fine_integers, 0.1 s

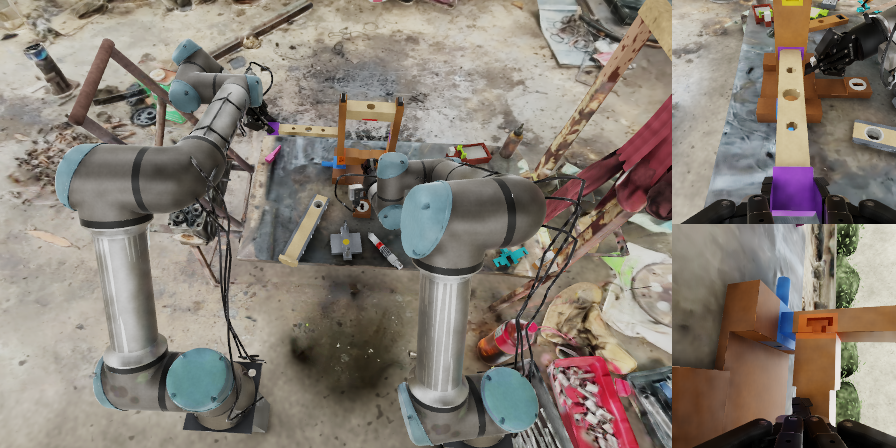R 706 -23 66, 90 23 -38, 37 7 93, 0. L 747 280 184, 1 -63 -78, -100 -1 -1, 36. Camera -135 47 1015, 54 1 -84, 6 -100 2
70635,-2330,6635,13505,16908,11592,44,74732,28032,18406,18393,-18289,6556,3646

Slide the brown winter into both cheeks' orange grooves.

70634,-2322,6654,13487,16891,11604,0,74739,27635,18582,18365,-18311,6562,27
